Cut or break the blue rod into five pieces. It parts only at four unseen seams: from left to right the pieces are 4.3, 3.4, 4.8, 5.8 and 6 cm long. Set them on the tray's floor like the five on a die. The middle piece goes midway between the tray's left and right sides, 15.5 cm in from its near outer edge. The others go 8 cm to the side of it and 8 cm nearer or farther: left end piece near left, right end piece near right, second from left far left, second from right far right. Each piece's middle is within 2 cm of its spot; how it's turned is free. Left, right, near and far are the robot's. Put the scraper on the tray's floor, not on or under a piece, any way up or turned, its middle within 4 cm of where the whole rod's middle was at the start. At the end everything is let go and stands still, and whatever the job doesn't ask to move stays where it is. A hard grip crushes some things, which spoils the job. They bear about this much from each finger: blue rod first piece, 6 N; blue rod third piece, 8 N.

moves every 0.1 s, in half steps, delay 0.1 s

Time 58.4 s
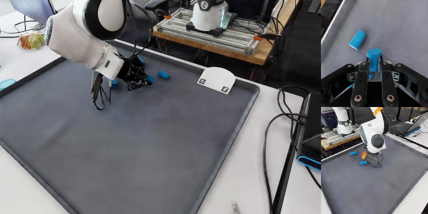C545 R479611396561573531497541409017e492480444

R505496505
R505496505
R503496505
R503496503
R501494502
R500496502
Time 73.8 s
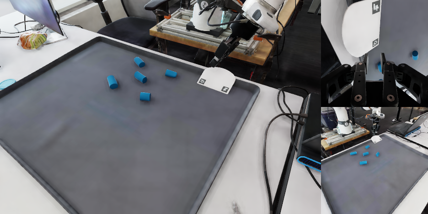C545 R536599399446584493448460425027e549445461

R539490528465494518500
R538492523460494519500
R524492518467496517500
R517506516465494518500
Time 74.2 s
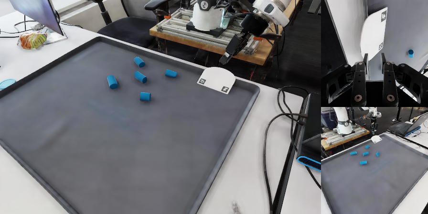C545 R545600403440577478453445431027e553445461

R506516510463494518500
R498520508465494516500
R496524507468496515500
R493520502472496514500
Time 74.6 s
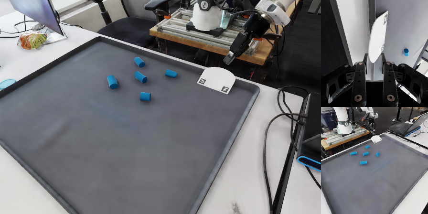C545 R548603406436569466459432440027e559447458

R493516496474496512500
R494514492477494511500
R497512487477494509500
R497510487477494509500
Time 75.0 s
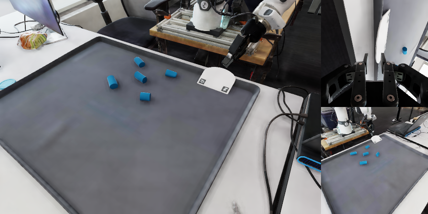C545 R548606408434562458463424446027e564451452

R499510487477494509500
R499508487482496508500
R499504485486496505500
R498498483491496504500
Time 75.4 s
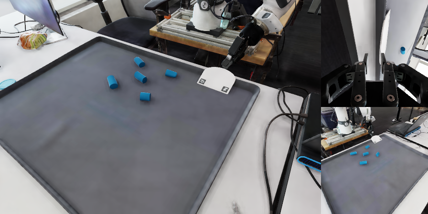C545 R548609408432557454465420452027e568454448

R496492483491496504500
R494488482491496502500
R495488485491496502500
R496490489493496502500
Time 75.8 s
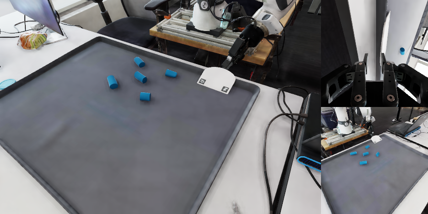C545 R549609407432556452466418453027e569456447

R495494495
R496496499
hold
R497500503
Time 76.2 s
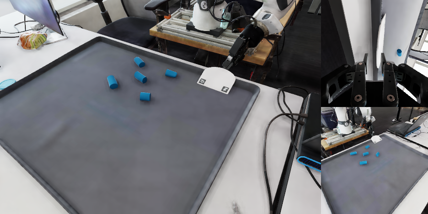C545 R548608406432554450468417455027e569456447

R497500503
R497500503
R497500503
hold
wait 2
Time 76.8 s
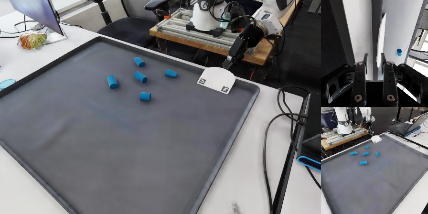C545 R548608406432554450468417454027e569456447

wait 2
R497502495
R492504490
R486508480
R481512475502502500500
R481514475
R483516475
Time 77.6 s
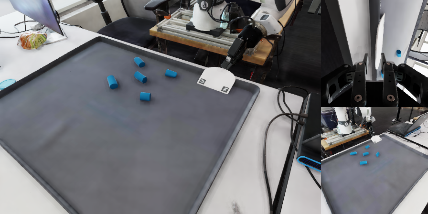C545 R546609404433554449468417455027e568456446

R491516479
R494514482
R497512487
R498512489
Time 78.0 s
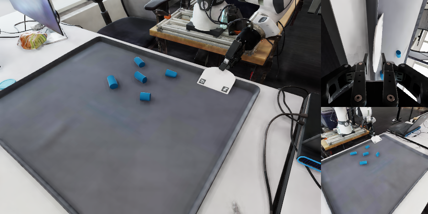C545 R545609403432553449468417455027e567457445

R500510492
R500510492
R500510490502502499474
R500508492502502499474
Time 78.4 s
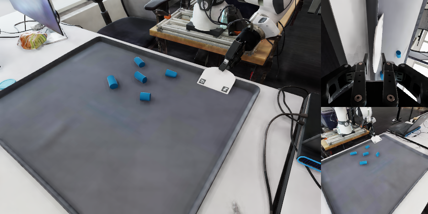C545 R544610402432553449468417455025e567457444

R501508494502502499478
R504506499502500499487
R504506501502500499494
R505506503504500499494
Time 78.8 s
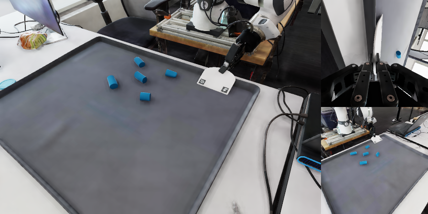C545 R544610401432553450468416456007e567457444

R505506503504500499494
R505506505
R505506505
R505506505
R505506505
R505494505
R505482505
R501466504504502499494
R497452503504504499494
R482422500504512499495
R467398498505518497500
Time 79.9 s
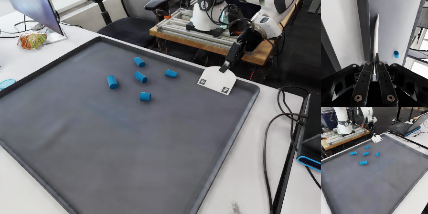C545 R544607399431553451467416456004e566456446

R443404490505522497500
R424416484503522497500
R419436487502520499500
R414460490502518499497
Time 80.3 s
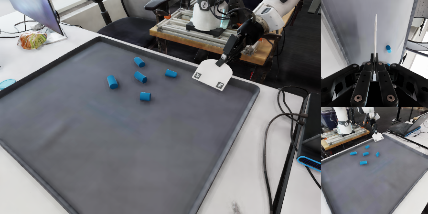C545 R536597394426553458463417459004e559449453

R415476486502518499497
R415484478502516499497
R438488477502512499497
R437490471502510499497
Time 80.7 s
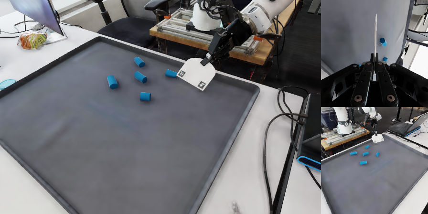C545 R524594392423553465459417463004e554448454

R436492468502512499497
R424496463502514499497
R441500470502510499497
R438502467502510499497
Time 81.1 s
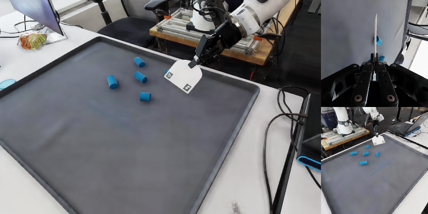C545 R512592387420553472456417467004e550448453

R434504466502512499497
R425504460502514499497
R442504468502510499497
R439504465504510499497
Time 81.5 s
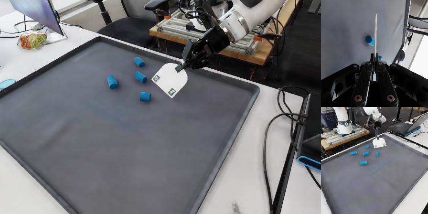C545 R501592382419554478453417470004e547450449

R437504462504510499497
R428504458502514499497
R442504466502512499497
R440506465502512499497
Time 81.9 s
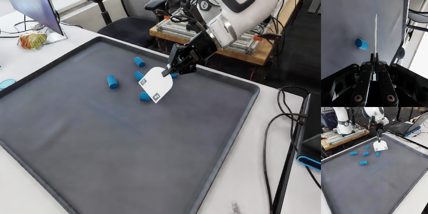C545 R490592377417553483452416473004e544453445

R439508465503514497497
R431506461503516497497
R446506467503514497497
R442508466503514497497
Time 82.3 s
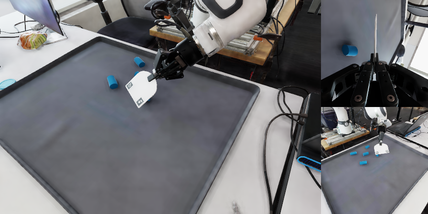C545 R479592372416553488451416476004e541456441

R441510463503516497497
R432510457503518497497
R449508465503514497497
R453522466503514497497
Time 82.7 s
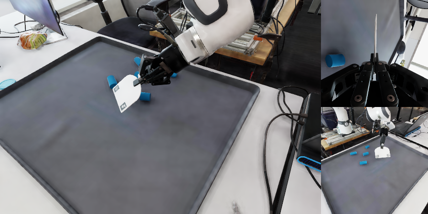C545 R468592368415553495449416480004e538460437

R458532469501514496497
R462536470501514496497
R474542473501512496497
R486544480503510497497
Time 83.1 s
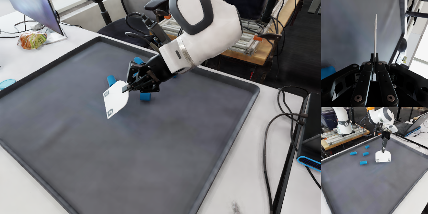C545 R460595364415553500448416483004e535465432

R497540485503508497497
R503536486503506497497
R507522489501506496497
R506518491
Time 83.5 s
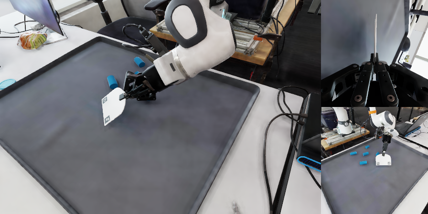C545 R458601363415553504447416484004e534470427

R508514494
R509516496
R511518496
R513516497
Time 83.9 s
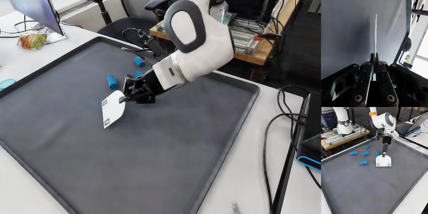C545 R457603362415553504447417484004e534472426

R514516495
R514510495
R514508495
R514504495
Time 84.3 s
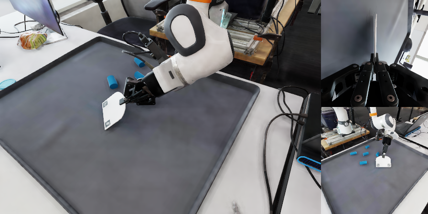C545 R457605362415553505447417484004e534473425

R514504495
R513502497
R513502497
R513502497
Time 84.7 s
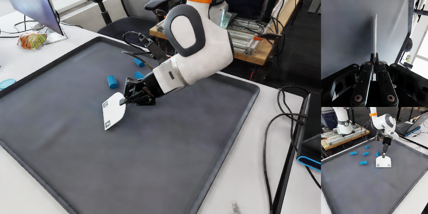C545 R458605362415553505447417484004e534473425

R511502498
R506500499
hold
hold
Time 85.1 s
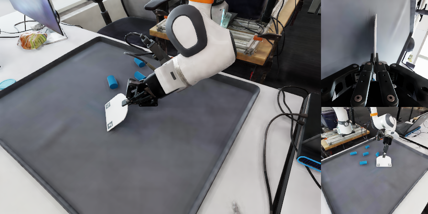C545 R459606362416554505446417485004e534473425

R498496501
hold
hold
hold
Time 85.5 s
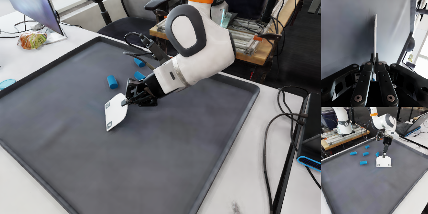C545 R459606362416554505445417486004e533473425

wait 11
R501498502502500500523
R501498502502500500523
R503502503502500500520
R507506506502500500511
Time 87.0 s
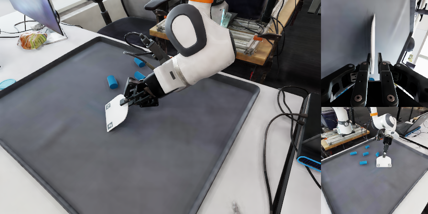C545 R459605361416555505445417486020e533473425

R513514507
R519520509
R524522512
R528522513
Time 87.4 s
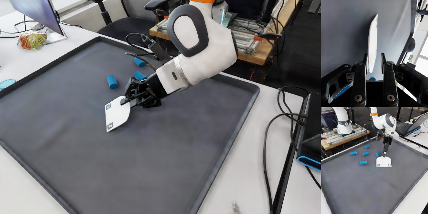C545 R461606362417555505445418485027e534473425

R534516514
R538512515
R539490516
R539468518
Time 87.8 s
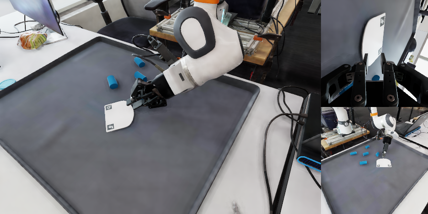C545 R465608363417555505445418483027e535473425

R537426517495502503522
R535392519496502501522
R534362521498502500519
R533344524500502500510
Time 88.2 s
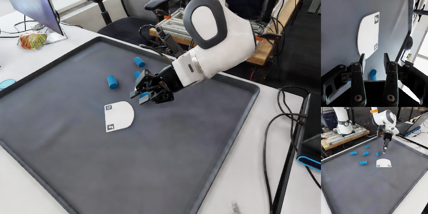C545 R470599363416554505446417485043e538467429

R529360525
R525384526
R519432525
R513470524
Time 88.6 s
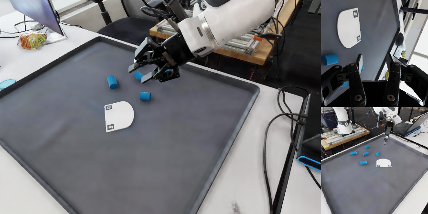C545 R473578363416553504446417486049e539456441

R508496518
R505506514
R504506507
R503504505
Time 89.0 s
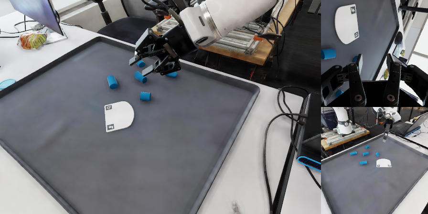C545 R474576365416554505446417486049e540454444

R503502503
hold
hold
hold
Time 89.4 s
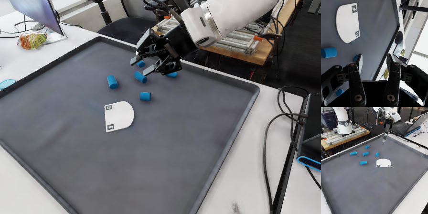C545 R474576366416554505446417485049e540454444

hold
hold
hold
hold
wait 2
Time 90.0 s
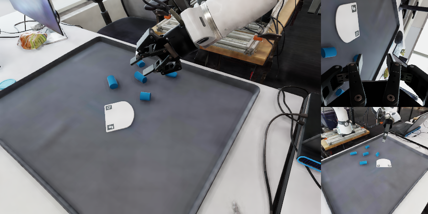C545 R474576366416554505446417485049e540454444

hold
hold
hold
hold
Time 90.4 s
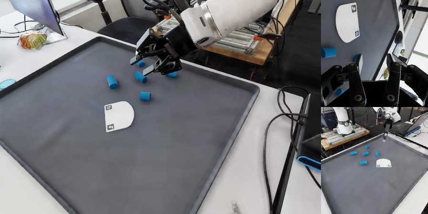C545 R474576366416554505446417485049e540454444

hold
hold
hold
hold
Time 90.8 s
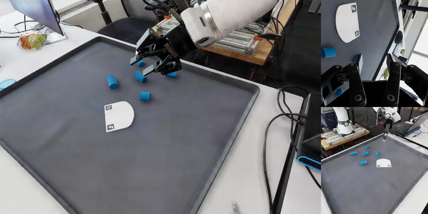C545 R474576366416554505446417485049e540454444

done
